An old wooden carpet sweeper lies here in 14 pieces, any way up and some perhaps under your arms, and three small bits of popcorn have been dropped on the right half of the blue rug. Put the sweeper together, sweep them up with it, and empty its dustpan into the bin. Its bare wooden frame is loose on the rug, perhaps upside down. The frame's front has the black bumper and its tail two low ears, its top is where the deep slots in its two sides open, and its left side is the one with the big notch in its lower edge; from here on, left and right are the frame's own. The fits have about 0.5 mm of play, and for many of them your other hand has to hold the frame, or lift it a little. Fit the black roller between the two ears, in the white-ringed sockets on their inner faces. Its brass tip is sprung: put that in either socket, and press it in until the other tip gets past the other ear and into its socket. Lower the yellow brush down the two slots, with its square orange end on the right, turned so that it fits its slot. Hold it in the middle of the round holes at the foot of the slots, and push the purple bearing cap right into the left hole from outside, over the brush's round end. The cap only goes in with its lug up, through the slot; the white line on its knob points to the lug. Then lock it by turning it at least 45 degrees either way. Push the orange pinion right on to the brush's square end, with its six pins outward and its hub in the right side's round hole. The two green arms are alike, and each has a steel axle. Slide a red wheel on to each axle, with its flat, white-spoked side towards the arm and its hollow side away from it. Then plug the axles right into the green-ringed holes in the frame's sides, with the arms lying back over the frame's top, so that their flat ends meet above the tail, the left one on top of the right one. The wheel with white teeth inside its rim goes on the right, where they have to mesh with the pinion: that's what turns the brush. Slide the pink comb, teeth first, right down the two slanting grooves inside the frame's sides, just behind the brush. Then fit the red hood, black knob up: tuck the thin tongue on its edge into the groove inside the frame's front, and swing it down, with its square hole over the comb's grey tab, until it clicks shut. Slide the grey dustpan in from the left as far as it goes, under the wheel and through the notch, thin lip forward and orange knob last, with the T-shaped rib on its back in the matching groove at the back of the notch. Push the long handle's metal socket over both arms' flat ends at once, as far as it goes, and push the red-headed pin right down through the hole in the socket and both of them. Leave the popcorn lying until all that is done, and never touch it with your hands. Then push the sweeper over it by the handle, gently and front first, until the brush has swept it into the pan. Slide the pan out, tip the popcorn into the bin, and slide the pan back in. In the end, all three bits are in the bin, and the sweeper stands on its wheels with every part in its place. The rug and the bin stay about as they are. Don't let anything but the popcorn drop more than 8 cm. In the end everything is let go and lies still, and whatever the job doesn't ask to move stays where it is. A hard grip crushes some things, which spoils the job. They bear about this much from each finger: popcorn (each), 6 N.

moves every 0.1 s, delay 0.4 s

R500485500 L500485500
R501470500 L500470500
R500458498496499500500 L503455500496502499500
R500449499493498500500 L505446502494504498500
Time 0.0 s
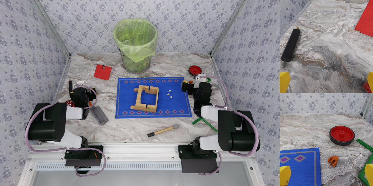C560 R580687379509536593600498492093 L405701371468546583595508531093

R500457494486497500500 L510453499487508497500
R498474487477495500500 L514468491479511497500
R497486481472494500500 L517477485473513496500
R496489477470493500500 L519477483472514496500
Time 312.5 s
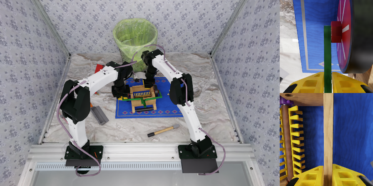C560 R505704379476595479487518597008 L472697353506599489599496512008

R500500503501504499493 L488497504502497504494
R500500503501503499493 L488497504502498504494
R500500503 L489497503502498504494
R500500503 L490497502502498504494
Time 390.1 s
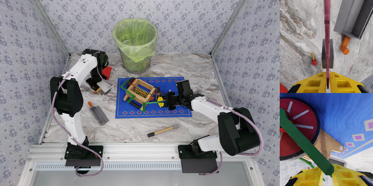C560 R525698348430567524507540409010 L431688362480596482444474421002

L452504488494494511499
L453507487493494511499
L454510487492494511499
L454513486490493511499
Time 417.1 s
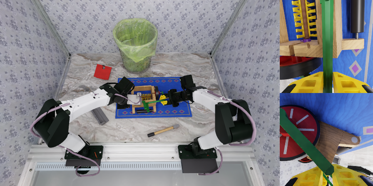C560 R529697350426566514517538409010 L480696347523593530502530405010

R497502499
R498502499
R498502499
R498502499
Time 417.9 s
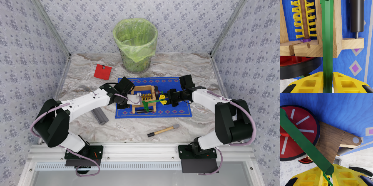C560 R528697351427567515516538409010 L480696347522593530502530405010

R499501496
R499501496
R500501496
R500501496
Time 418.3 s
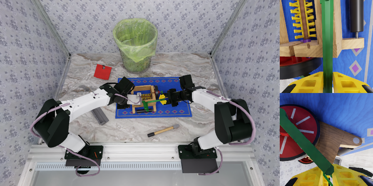C560 R528697351427566515516539409010 L480696347522593530502530405010

R499501497
R498501497
R497501497
R496501497
R496501497
R496501498
R496501498
R495501498
R495501498
R496501498
R496501498
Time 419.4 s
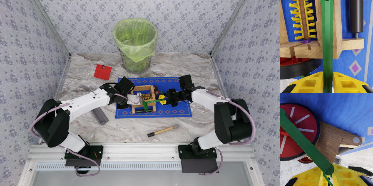C560 R527697351426566515517538409010 L480696347522593530502530405010

R498501499
hold
hold
hold
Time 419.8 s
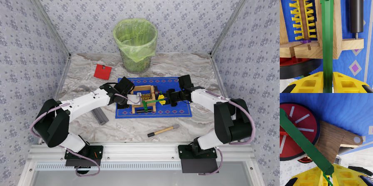C560 R526697351426566514517538409010 L480696347522593530502530405010

R499501499
R498501499500500499491 L501500500501501499492
R496501499 L502501500
R496500500 L502501500
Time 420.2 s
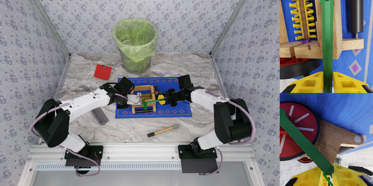C560 R526697351426566514517538409010 L480696347522593530502530405010

R497500500501499499491 L502501500501502499492
R498500501 L503501500502502498492
R497499501 L503502500502502498492
R497499501 L504502500502503498492
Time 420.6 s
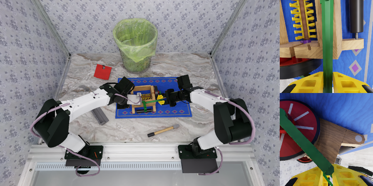C560 R525697350426566514517538409010 L480696347522593530501530405010

R497499501 L504503500504503498492
R498499501502499500491 L504504499505503498492
R498500500 L504504499506502498492
L505505498507502499492
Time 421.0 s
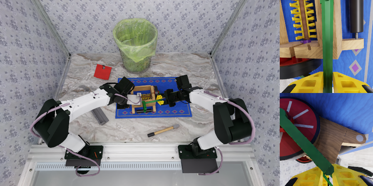C560 R524697350426566514518539409010 L480696347522593530501530405010

R499500499502499500491 L505505498507502500492
R499500499 L505505498507502500492
L505504498506502499492
L505504498504502499492
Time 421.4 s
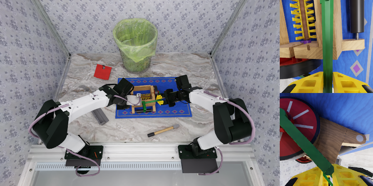C560 R523697351427567514518539410010 L479696347523592532501533406010

L505503498503502499492
L505502498503502500492
L505502498502502500492
L505502498
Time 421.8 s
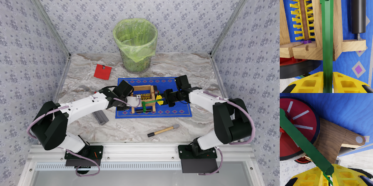C560 R523698351427567515519540410010 L479697347523590536501537407010

L505502498
L505501498
L505501499
L505501499
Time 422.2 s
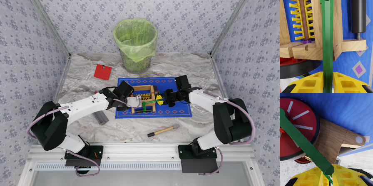C560 R523698351427567515519540410010 L479697347522590538500538408010

L505500499
L505500499
L505500499
L505500499
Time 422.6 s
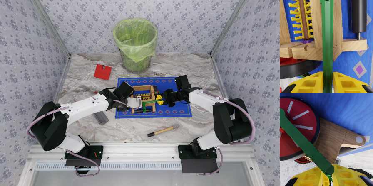C560 R523698351427567515519540410010 L479697347522590539499540408010

L505500499
L505500499
L505500499
L505500499
L503500500
L502500502
L502500502
L502500502
L502500502500502498492
L502500502499503498492
L502500503499503498492
L503500503499503498492
L503500503499503498492
L503500502499502498492
L503500502
L502500502
L502500501
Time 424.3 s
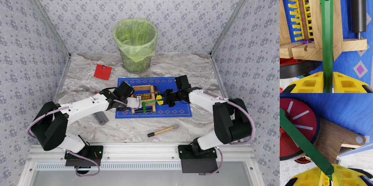C560 R523698351427567515519540410010 L479698347522590539498540408010

L503500501
L503500501
L503500501
L502500501
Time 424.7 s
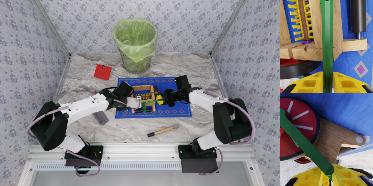C560 R523698351427567515519540410010 L479698347522589539497540408010

L502500501
L502500501
L503500501
L503500501
L503500499499501499506
L504500498
L504500498500501499524
L503500498500501499523
L499500500500500501514
L487500505502496505500
L482501507502494507500
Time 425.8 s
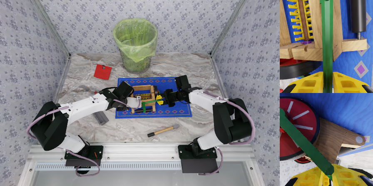C560 R523698351427567515519540410010 L480698347524589538497540408014

L482501507502494507500
L482501506502494507500
L484501505502494506500
L486501505502495506500
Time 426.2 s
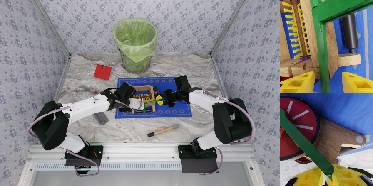C560 R523698350427566514519540410010 L485697345532588534493538408032

L490500504502496504500
L493499502501497502500
L497498501
L499498500
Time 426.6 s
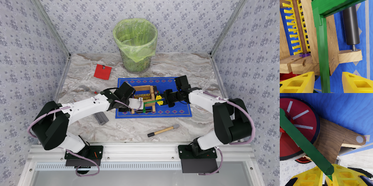C560 R523698350427566514519540410010 L483698345528589535494539408032

L501498500
L501498500
L502498500
L502498500
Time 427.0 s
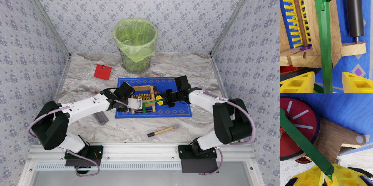C560 R523698350427566514519540410010 L481698346524590537494539408032

L501498500
L501498500
L502498500
L501498500
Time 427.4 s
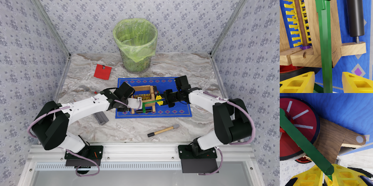C560 R523698350427566514519540410010 L481698346524590537495539408032

L501498500
hold
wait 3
L497496500501499501500
L493491499501498501500
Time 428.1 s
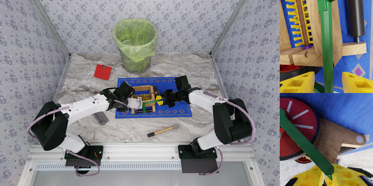C560 R523698350427566514519540410010 L481698346524590537496540408032

L490479494
L487470488
L487461482
L488454479499498502500
L498450470496496499500
L506451460492495497500
L517468459490495496500
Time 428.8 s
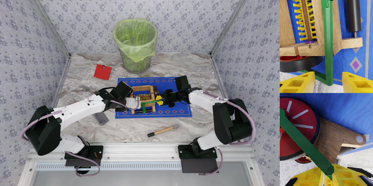C560 R523698350427566514519540410010 L478692344525589538497540409032

L522484464489494496500
L525497468488493497500
L529499471489492496500
L535503476489492495500
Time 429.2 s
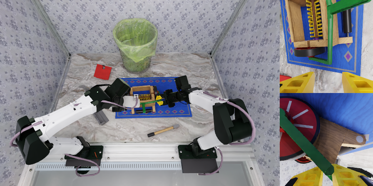C560 R523698350427566514519540410010 L479675336529588538501540408032

L537507478490493495500
L539509480491493495500
L543507481491493493500
L547507484493494492500
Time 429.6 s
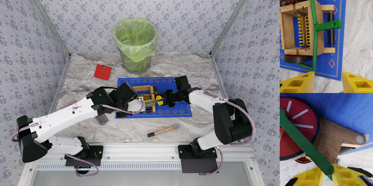C560 R523698350427566514519540410010 L487672327532589532508531405032

L550507486493494490500
L551509487494495490500
L552510486493495490500
L553511486494496489500
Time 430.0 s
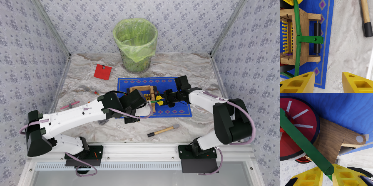C560 R523698350427566514519540410010 L495676320532591526515523404032

L554512487494496489500
L553514487494497489500
L554514488494497490500
L555518489494497490500
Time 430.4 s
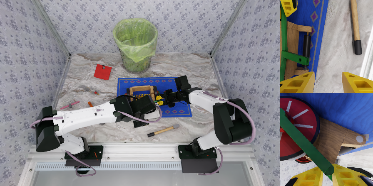C560 R523698350427566514519540410010 L506680317535591523522517404032

L555521490495498490500
L555525491495498490500
L546518492496499491500
L544517493496500491500
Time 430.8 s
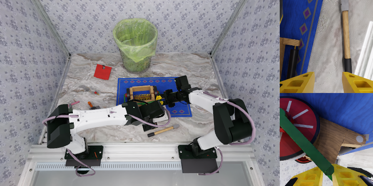C560 R523698350427566514519540410010 L517686314538590521527511404032

L541516494497500492500
L541518494497501492500
L537519493498501494500
L533516493498502494500
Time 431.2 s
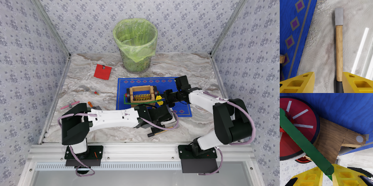C560 R523698350427566514519540410010 L526695313541589519531506405032

L528509493498502495500
L524508494499502495500
L521509494499502496500
L520512494499503496500
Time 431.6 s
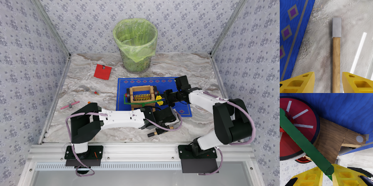C560 R523698350427566514519540410010 L533700314543588518533503406032

L519515494499503497500
L518515494499503498500
L517516494499503498500
L516514494499503498500
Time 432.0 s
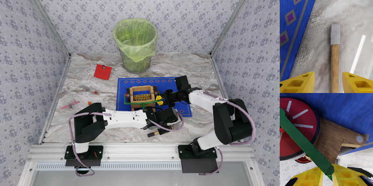C560 R523698350427566514519540410010 L536702314545587518534502406032

L516511494499503498500
L514509494499503498500
L514508493499503498500
L514508493499503498500
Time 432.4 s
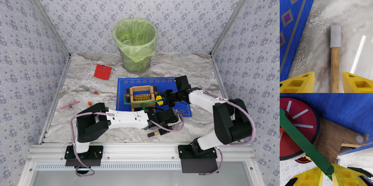C560 R523698350427566514519540410010 L537704314546587518534502406032

L513508493499503498500
L511506494499502498500
L509501495
L507497497
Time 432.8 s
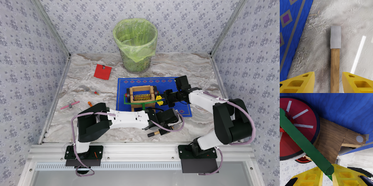C560 R523698350427566514519540410010 L538705314546587518534502406032

L504497499
hold
L498502500
L498502500
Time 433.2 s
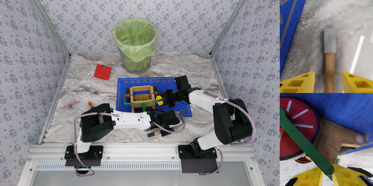C560 R523698350427566514519540410010 L540707313547587517532501405032

L498502500
L498502500
L498502500
L498502500
L498502500
L498502500
L498502500
L501508500
L503514500
L504517499
L505512499500501500500
L505507500
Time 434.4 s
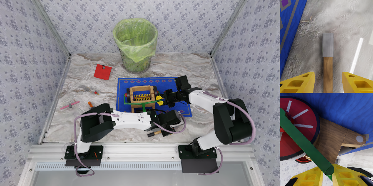C560 R523698350427566514519540410010 L541707313549586517532500405032

L505505501
L506506502
L505508502
L504506502
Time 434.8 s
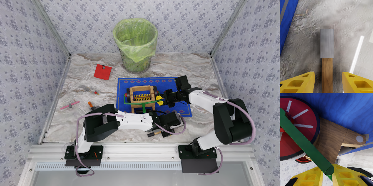C560 R523698350427566514519540410010 L541712313547587516532500405032

L504504502
L504503502
L504502502
L503501502
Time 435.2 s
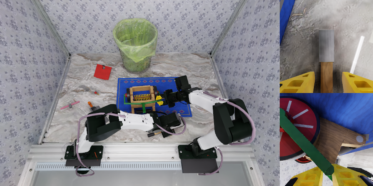C560 R523698350427566514519540410010 L542714313547587516532500405032

L502500502
L502498502
L502498502
L502498502500500499492
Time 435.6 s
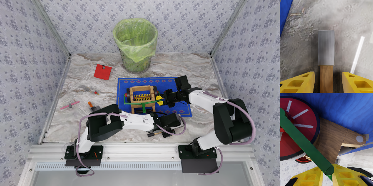C560 R523698350427566514519540410010 L543716313547587516532500405032

L501499502500500500492
L501499502
L501499502
hold
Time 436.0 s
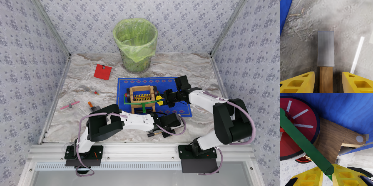C560 R523698350427566514519540410010 L543716313547587516532500405030

hold
L500499501500500500476
L499500500500500500476
L498501500500500501488
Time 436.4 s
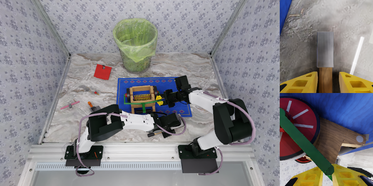C560 R523698350427566514519540410010 L543716313548586516532500405025

L499501499500500501488
L499501500500500501488
hold
hold
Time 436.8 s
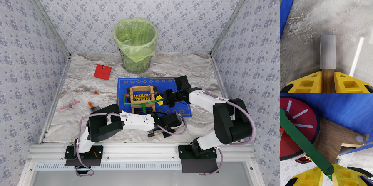C560 R523698350427566514519540410010 L544715313548586516532500405013

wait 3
L498501500
L498501500
L498501499
L498501499
L498501500
L498501500
L498501500
L498501500
L493489497
L488477493
L483466491
L480455490
L482448490500500496490
L483446489499499495490
L482450492495494492490
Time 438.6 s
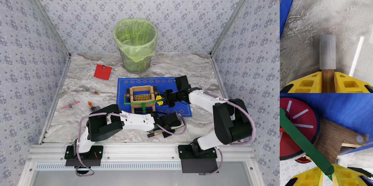C560 R523697350427566514519540410010 L543715313546587515532500405013

L482453495491490489490
L483459495487486485490
L485461495484484482490
L488465498483482480490
